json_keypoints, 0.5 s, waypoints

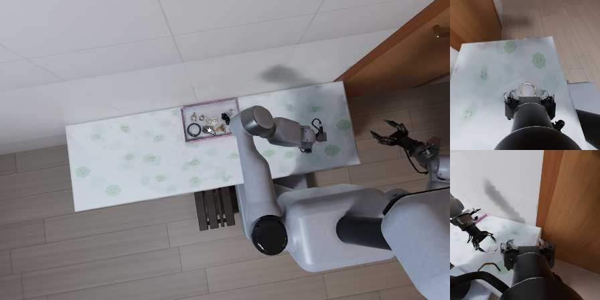R 288 -438 231, 71 33 -62, 40 -92 -3, 88. L 275 -183 27, -4 -40 -92, -100 9 0, 79. Camera 212 297 1284, 8 -2 -100, -17 -99 0
{"right": {"points": [202.3, -477.5, 304.7, 266.6, -388.3, 232.5, 309.4, -487.2, 229.0]}, "left": {"points": [280.0, -134.7, 136.5, 226.3, -178.2, 26.7, 324.5, -187.1, 26.5]}}

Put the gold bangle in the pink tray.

{"left": {"points": [280.0, -134.7, 120.3, 228.6, -178.4, 10.4, 322.4, -186.9, 10.3]}}
